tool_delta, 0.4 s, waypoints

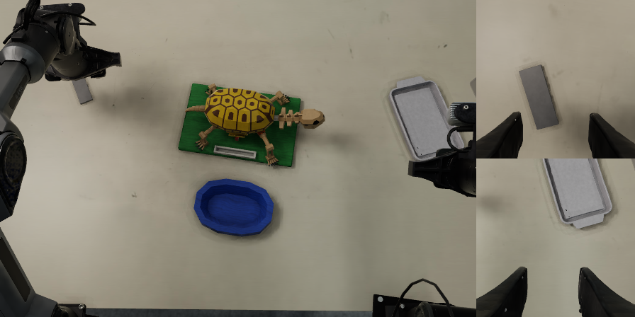R 305 668 220, 3 91 41, 100 0 -6, 41. L -304 790 447, -10 96 24, 99 8 11, 50. Camera 865, -1 94 33, 100 1 0

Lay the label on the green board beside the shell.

R500500500500500500501 L487481509496482464499
